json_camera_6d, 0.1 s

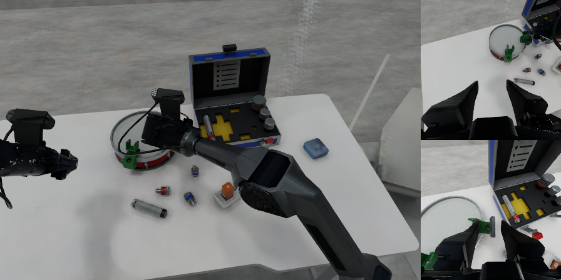R -90 -36 823, 10 -6 99, 99 13 -9, 42. L -330 47 634, 6 9 99, 99 10 -6, 57. Camera 723, 2 -65 -76
{"right": {"position": [-0.090, -0.036, 0.823], "rotation": [0.121, -0.990, -0.072, 0.988, 0.127, -0.089], "gripper": 0.042}, "left": {"position": [-0.330, 0.047, 0.634], "rotation": [0.105, -0.991, 0.089, 0.993, 0.100, -0.065], "gripper": 0.057}}

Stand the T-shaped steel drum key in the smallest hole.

{"right": {"position": [-0.092, -0.035, 0.825], "rotation": [0.115, -0.991, -0.072, 0.990, 0.121, -0.074], "gripper": 0.037}, "left": {"position": [-0.330, 0.047, 0.635], "rotation": [0.105, -0.991, 0.088, 0.993, 0.100, -0.064], "gripper": 0.057}}
